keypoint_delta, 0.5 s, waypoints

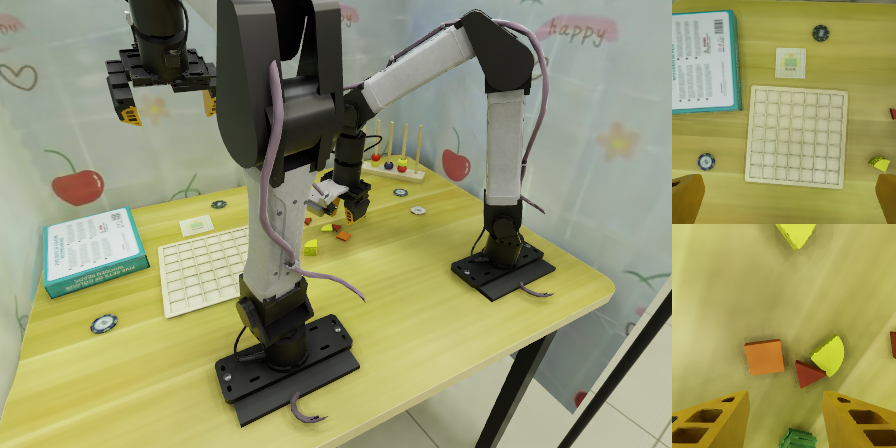R 14 423 666, -9 100 2, -79 -9 61, 40. L -250 163 552, -25 88 40, 87 2 50, 94. Camera 474, 0 56 83, 100 0 0

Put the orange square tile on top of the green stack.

R496503486506500505492498500 L500500500
